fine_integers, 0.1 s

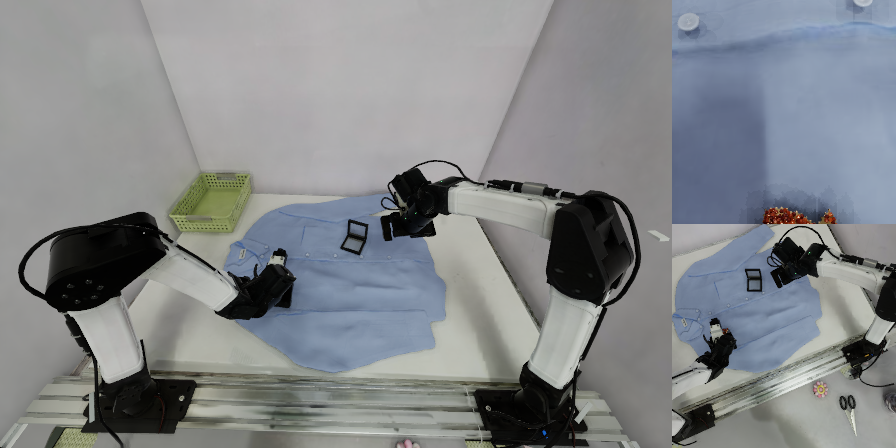R 398 -180 125, 48 8 -88, -17 98 -1, 93. L 294 160 4, 75 -10 -65, -14 -99 -1, 43. Camera -172 4 652, 75 1 -66, 2 -100 2
39823,-17980,12521,-2329,26292,515,9276,29378,15952,449,28009,-1958,12891,4303

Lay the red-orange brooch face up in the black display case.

39837,-17970,12533,-2327,26286,520,9338,29003,16157,352,28091,-1731,12923,3749
